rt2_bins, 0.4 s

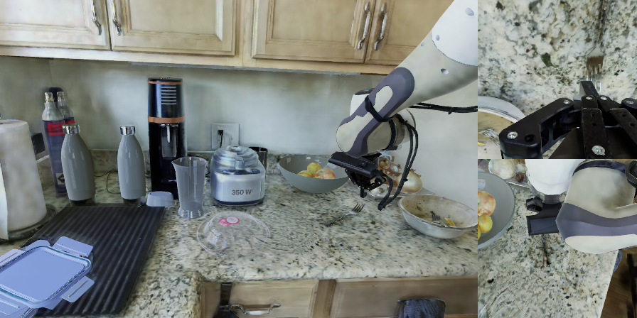R 629 -29 94, 7 -28 -96, 98 20 1, 0. Camera 91 653 451, 87 -37 -32, -38 -92 4

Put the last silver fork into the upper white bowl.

0 135 145 115 148 134 130 174
